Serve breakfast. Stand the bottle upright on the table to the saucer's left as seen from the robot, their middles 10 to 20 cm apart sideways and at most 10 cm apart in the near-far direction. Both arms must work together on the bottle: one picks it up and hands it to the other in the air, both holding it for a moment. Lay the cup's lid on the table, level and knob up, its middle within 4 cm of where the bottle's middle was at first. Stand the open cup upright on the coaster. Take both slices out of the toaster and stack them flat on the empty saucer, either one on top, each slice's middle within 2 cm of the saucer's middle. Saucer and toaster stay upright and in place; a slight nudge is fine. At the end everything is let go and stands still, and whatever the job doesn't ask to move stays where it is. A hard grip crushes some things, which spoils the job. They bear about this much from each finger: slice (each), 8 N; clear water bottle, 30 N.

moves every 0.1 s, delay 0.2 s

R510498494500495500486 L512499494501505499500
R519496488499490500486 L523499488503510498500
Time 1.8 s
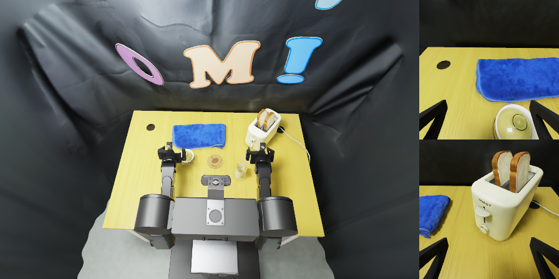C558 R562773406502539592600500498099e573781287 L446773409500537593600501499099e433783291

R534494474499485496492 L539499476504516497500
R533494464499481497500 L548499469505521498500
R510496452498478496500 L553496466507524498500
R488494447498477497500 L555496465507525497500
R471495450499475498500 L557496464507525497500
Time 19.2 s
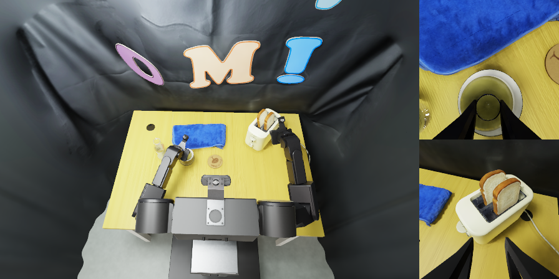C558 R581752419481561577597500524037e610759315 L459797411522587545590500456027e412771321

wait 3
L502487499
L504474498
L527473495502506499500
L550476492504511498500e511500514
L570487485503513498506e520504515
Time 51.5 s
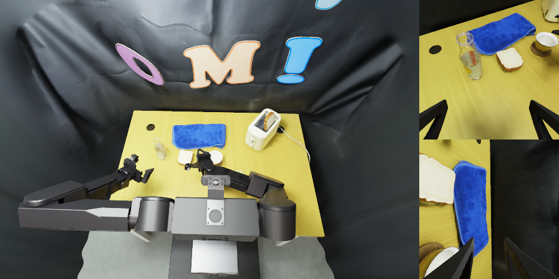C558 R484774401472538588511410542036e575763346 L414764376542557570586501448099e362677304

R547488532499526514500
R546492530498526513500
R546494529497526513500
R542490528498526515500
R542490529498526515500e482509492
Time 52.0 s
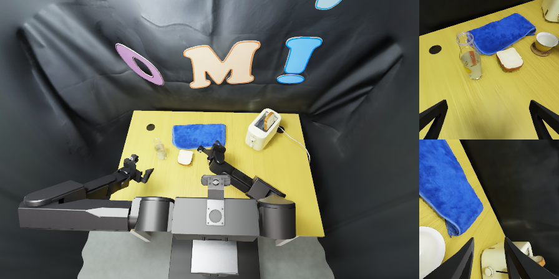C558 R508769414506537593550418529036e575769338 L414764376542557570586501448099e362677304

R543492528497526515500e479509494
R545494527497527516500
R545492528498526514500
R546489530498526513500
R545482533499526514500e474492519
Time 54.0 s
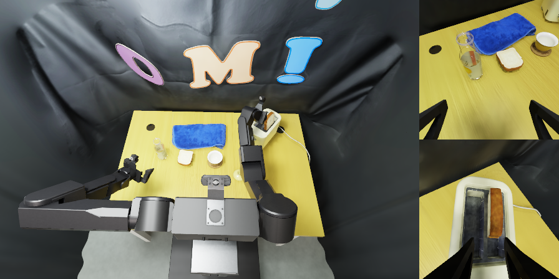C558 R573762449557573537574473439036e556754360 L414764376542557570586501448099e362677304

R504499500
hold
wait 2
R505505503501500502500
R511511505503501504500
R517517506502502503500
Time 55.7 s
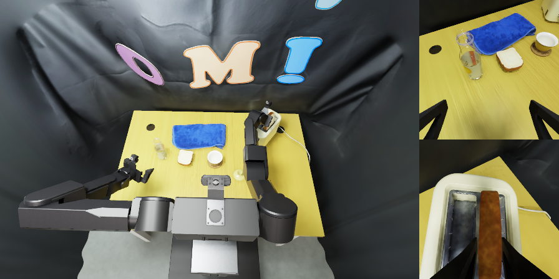C558 R583774452555575537574477437026e559754359 L414764376542557570586501448099e362677304

R501497502501500499495
R500499500500500500495
R500500500500500500495
R500499501500500500495
R500500500500500500495
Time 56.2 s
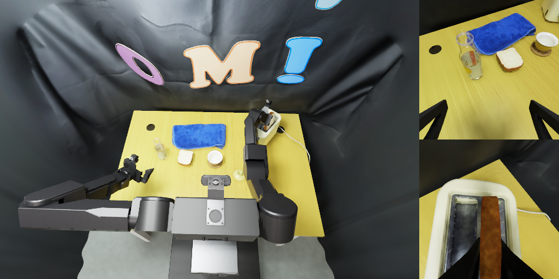C558 R583772453555574538574477437018e559754360 L414764376542557570586501448099e362677304

R501499500500500500495
R500500500500500500495
hold
hold
hold
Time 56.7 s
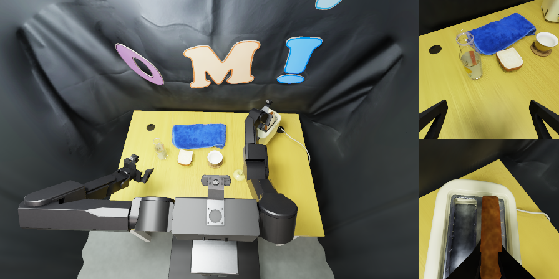C558 R583772453555574538574477437010e559753361 L414764376542557570586501448099e362677304

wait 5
R497487502
R495473504
R492454508
R489440511503499498500
R474454503505489493500
R460475493505480488500
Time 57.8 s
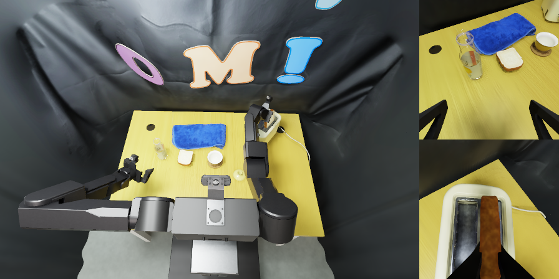C558 R581760454554576535574477437010e559752361 L414764376542557570586501448099e362677304

R453504478503477486500
R448525472501476486500
R447521473502475486500
R446511475504474486500
R449506476505475486500
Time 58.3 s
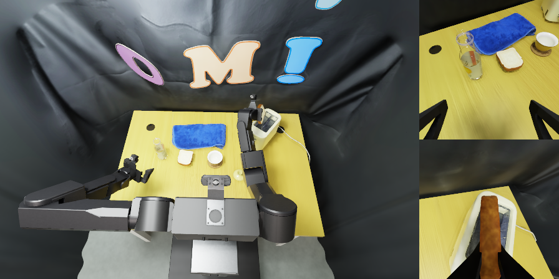C558 R560757448552561560585458469010e559760353 L414764376542557570586501448099e362677304

R451510474503475486500
R455516473502475485500
R455516473502475486500
R452515473502475486500
R452514473502475486500
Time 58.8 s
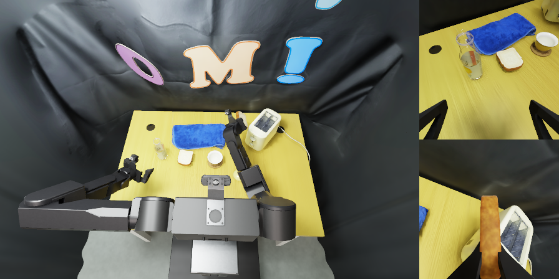C558 R535759439532545583578437504010e562769342 L414764376542557570586501448099e362677304

R452515473502475485500
R453516473502475485500
R453517472502475485500
R453517472502475485500
R453517472501475485500
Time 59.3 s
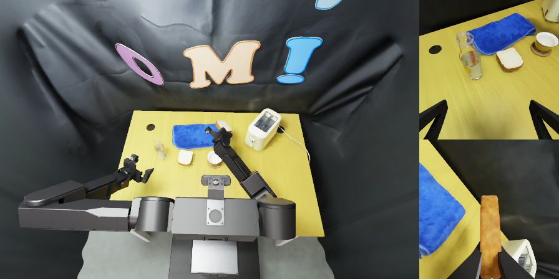C558 R509764430502537593550419531010e568769340 L414764376542557570586501448099e362677304

R453514474502475485500
R453510476503475485500
R453505479504475486500
R453506479504475486500e491487519
R454512477504476485500
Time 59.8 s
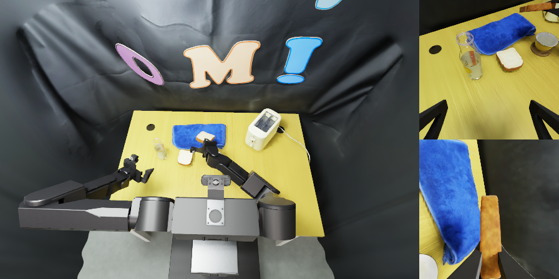C558 R484772417470539587510410543010e569766344 L414764376542557570586501448099e362677304

R452526477502479487500
R447535475502480489500
R459544480500489493500
R475550486499497496500
R489544492
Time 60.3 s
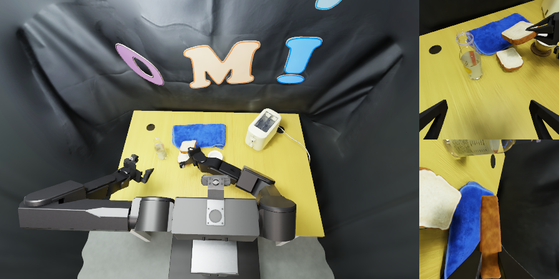C558 R462784408449542575477409536010e563762351 L414764376542557570586501448099e362677304

R495542489496500498500
R497526490
R496513492
R494505492
R494504492
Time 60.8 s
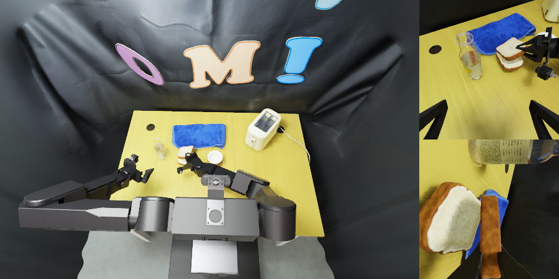C558 R461795408451544576476410536010e558764350 L414764376542557570586501448099e362677304

R495505492
R495504492
R496505492
R498504495
R499502497
hold
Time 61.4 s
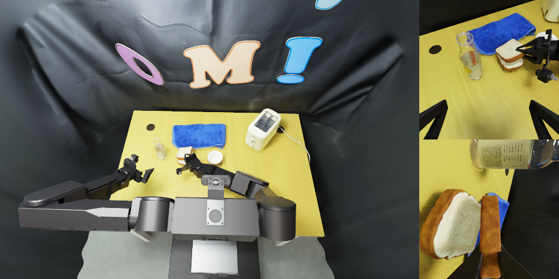C558 R459796407450544575476410537010e557764349 L414764376542557570586501448099e362677304

hold
R500501499500500500520
R500500499500500500520
R500500500500500500512
hold
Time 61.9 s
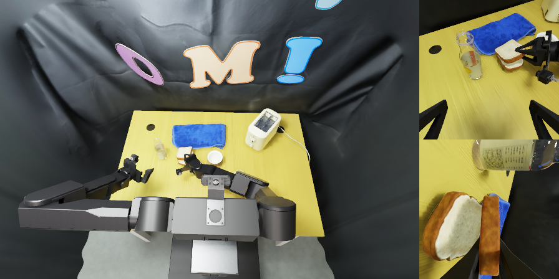C558 R459797406450544575476410537028e557764349 L414764376542557570586501448099e362677304

hold
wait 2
R505501493
R511503486
R514506478
R519510478
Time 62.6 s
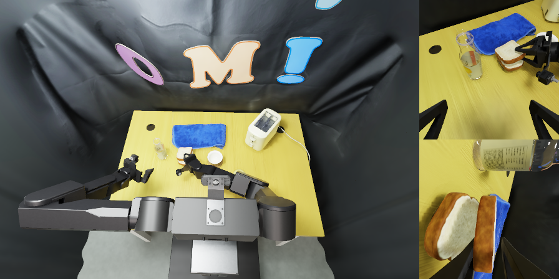C558 R459796404449543575477410537029e559765348 L414764376542557570586501448099e362677304

R520503479
R517494478
R517472476501499501540
R518456474500499501540
R516446475501499503536
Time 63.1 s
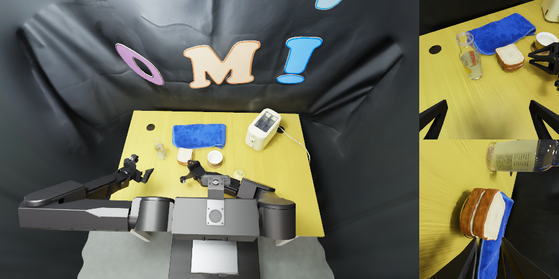C558 R467796393452545575474411537043e566768343 L414764376542557570586501448099e362677304

R514443479502499504517
R512456485501500503507
R511467492502500503500
R507482498
R507492502
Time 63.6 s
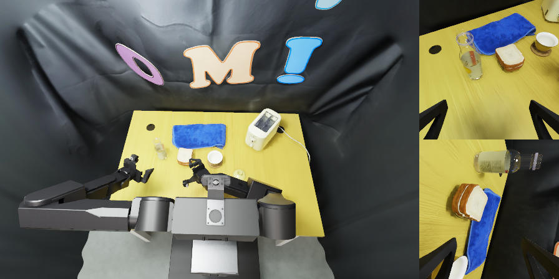C558 R472776382449544574475410536078e573767341 L414764376542557570586501448099e362677304

R506497504
R506497505
R506497504
R506497504
R504498504
R502499502
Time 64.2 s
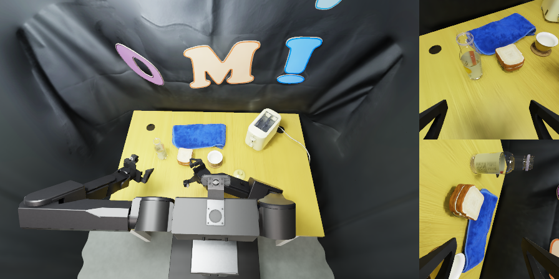C558 R473774382449543575476410536078e573767341 L414764376542557570586501448099e362677304

hold
hold
hold
hold
hold
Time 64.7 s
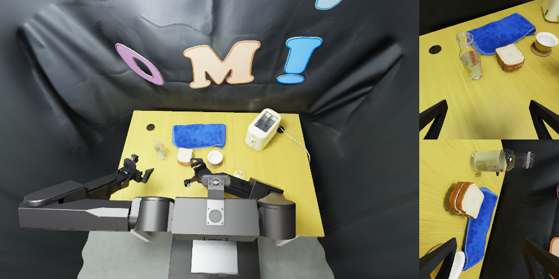C558 R474774382450543575476410536078e574767341 L414764376542557570586501448099e362677304

hold
hold
hold
hold
hold
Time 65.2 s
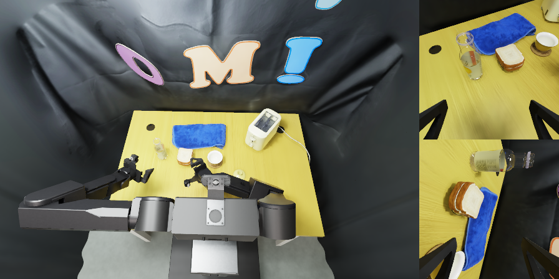C558 R474774382450543575476410536078e574767341 L414764376542557570586501448099e362677304

hold
hold
hold
hold
hold
